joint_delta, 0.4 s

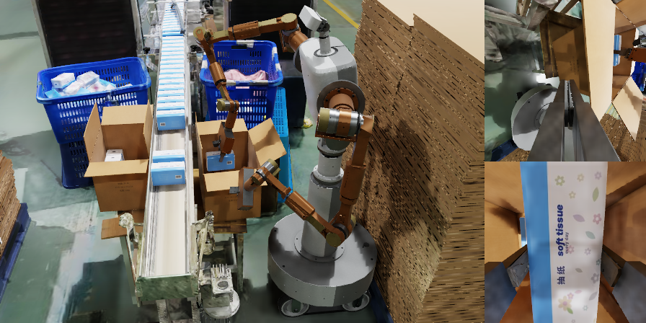R joints -4 69 -25 -104 46 61 112, 372 -249 244, 27 1 -96, 7 -100 1, 55. L joints 72 94 -67 -115 -29 80 -42, 317 145 312, 17 -65 -74, -11 -76 64, 0. Camera 458 1622 1490, -9 -82 -56, -99 10 0

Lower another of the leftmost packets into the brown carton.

R420534489590443461502459 L508499502499503496504500
